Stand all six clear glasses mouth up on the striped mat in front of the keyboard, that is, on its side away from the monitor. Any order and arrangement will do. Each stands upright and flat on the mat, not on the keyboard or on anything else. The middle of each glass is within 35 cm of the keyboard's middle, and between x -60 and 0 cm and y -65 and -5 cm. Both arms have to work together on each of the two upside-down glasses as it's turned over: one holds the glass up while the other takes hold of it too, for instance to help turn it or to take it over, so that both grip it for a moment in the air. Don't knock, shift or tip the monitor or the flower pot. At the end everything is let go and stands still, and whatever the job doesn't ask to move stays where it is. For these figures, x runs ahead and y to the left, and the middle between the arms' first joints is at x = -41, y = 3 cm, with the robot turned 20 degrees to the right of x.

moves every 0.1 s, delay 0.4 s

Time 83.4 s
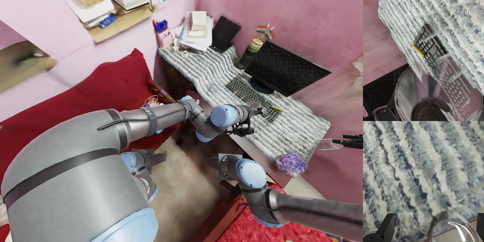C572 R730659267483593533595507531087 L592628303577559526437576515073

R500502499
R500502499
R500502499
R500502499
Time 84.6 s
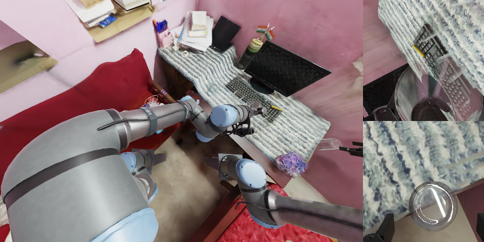C572 R735660261489593534595501531087 L592628303577559526437576515073

L509547517464491504490
L508554519455488505490
L505555521449485506490
L502552521446482506490
L499545522446480507490
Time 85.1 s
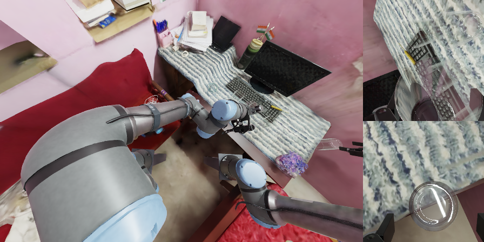C572 R735660261489593534595501531087 L594639305574566514434575492073

L498536523449479507490
L497526522455481507490
L497517519464485505490
L498509513477491503490
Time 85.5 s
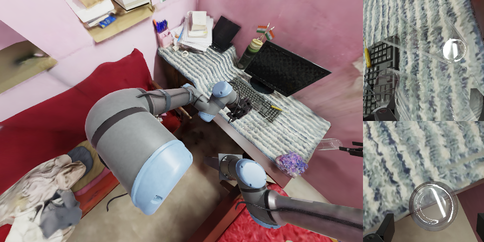C572 R735660261489593534595501531087 L595659313568571482437543435073

L499503507490496501490
L500500503
hold
hold
